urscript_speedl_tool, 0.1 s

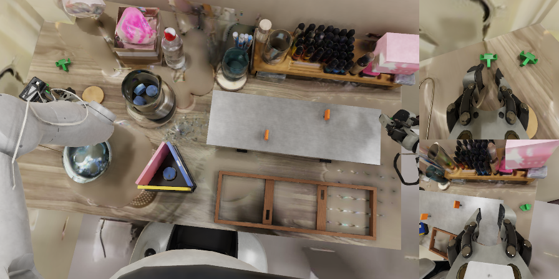R 457 731 184, -22 67 71, 97 25 7, 38. L -482 875 290, -74 48 47, 54 0 84, 23. Camera 913, 0 99 17, 100 0 0

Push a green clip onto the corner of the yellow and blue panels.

speedl(in_tool([0.000, 0.000, 0.000, 0.00, 0.00, 0.00]), a=5) # right
rq_move(172) # right
speedl(in_tool([0.003, 0.004, 0.055, 0.00, 0.00, 0.00]), a=5) # left
rq_move(207) # left
